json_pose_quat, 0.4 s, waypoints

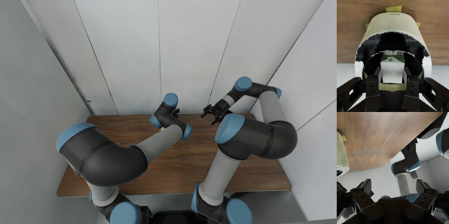R 461 -181 236, -51 77 -38, -86 -43 28, 80. L 592 40 143, 42 1 -91, -2 100 0, 40. Camera -63 73 926, 65 -3 -76, -3 -100 1
{"right": {"position": [0.461, -0.181, 0.236], "rotation": [0.183, -0.664, 0.501, 0.524], "gripper": 0.080}, "left": {"position": [0.592, 0.040, 0.143], "rotation": [0.216, -0.011, 0.976, 0.002], "gripper": 0.040}}

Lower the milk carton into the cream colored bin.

{"right": {"gripper": 0.081}, "left": {"position": [0.592, 0.040, 0.141], "gripper": 0.045}}
